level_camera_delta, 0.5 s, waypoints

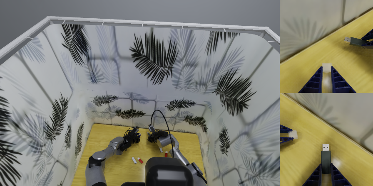R 112 1215 606, -37 74 56, 83 0 56, 17. L 15 1221 619, 57 53 62, 74 0 -68, 17. Camera 1251, 1 73 68, 100 -2 0

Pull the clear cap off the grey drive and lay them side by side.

R501513510500504500483 L507509509499492501483
